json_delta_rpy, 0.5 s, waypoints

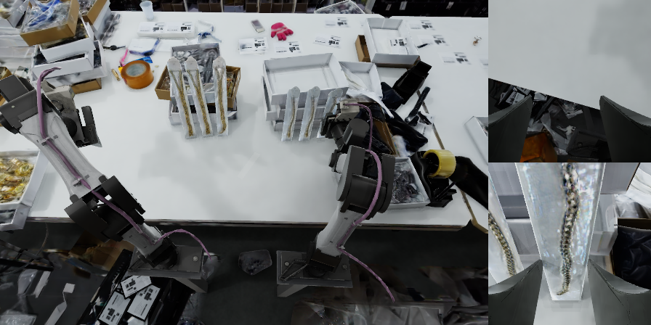R 492 -296 129, 98 14 -12, 15 -99 2, 45. L 239 445 270, 48 17 -86, 34 -94 1, 70. Camera -153 -22 878, 51 3 -86, 5 -100 0

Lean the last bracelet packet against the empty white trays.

{"right": {"position": {"x": -1.7, "y": 5.4, "z": -8.4}, "rotation": {"roll": 0.1, "pitch": 1.1, "yaw": -0.2}, "grip": 0.64}, "left": {"position": {"x": 0.0, "y": 0.1, "z": 0.0}}}
